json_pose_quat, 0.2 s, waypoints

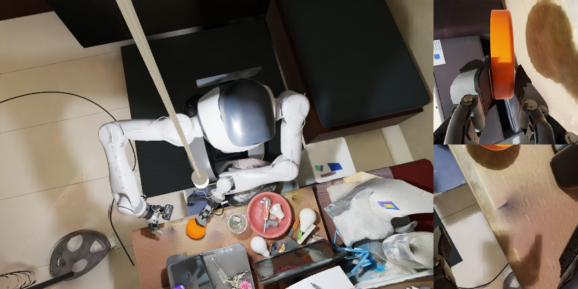R 352 -426 122, 48 48 -73, 86 -40 31, 120. L 388 -259 87, 64 -68 -37, -30 22 -93, 20. Camera 379 -169 1550, -25 5 -97, 21 98 0
{"right": {"position": [0.352, -0.426, 0.122], "rotation": [0.059, -0.753, -0.545, -0.363], "gripper": 0.120}, "left": {"position": [0.388, -0.259, 0.087], "rotation": [0.192, -0.330, 0.758, -0.529], "gripper": 0.020}}

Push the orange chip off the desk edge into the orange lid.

{"right": {"rotation": [0.059, -0.754, -0.545, -0.363], "gripper": 0.121}, "left": {"position": [0.391, -0.262, 0.056], "rotation": [0.211, -0.312, 0.765, -0.523], "gripper": 0.003}}
